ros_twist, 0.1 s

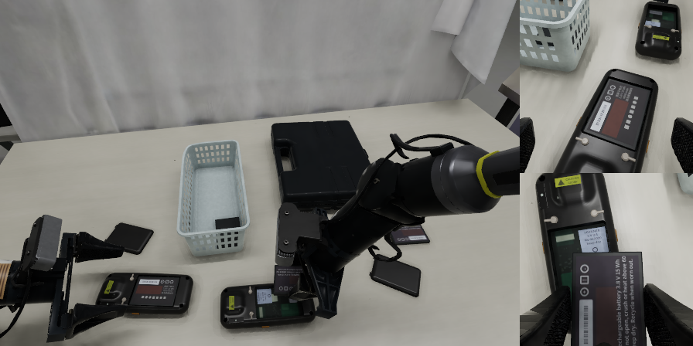R 218 -117 67, 7 40 -91, 99 -17 0, 50. L 241 170 62, 21 -84 -49, -97 -24 0, 98. Camera -13 -37 516, 72 -6 -69, -9 -100 0

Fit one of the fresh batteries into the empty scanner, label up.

right_twist: {linear: {x: -0.023, y: 0.024, z: -0.010}, angular: {x: 0.00, y: -0.04, z: 0.22}}
right_gripper: {position: 0.043}
left_twist: {linear: {x: 0.000, y: 0.000, z: 0.000}, angular: {x: 0.00, y: 0.00, z: 0.00}}
left_gripper: {position: 0.100}
